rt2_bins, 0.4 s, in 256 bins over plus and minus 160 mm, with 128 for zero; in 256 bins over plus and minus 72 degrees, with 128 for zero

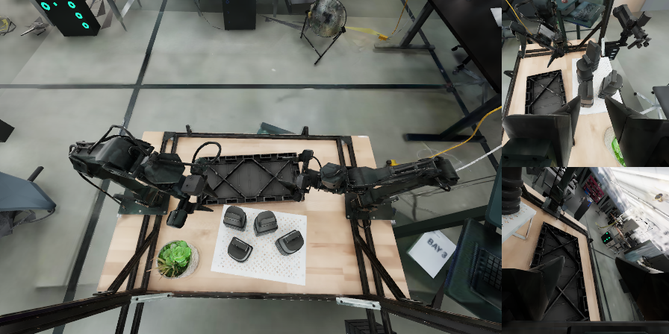R 57 -93 265, 41 85 -33, 75 -11 65, 79. L -103 132 389, -20 -68 -71, -97 24 4, 36. Camera -257 21 941, 43 1 -90, 2 -100 0

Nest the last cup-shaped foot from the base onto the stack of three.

1 128 128 128 128 128 128 0 128 128 128 128 128 128 139
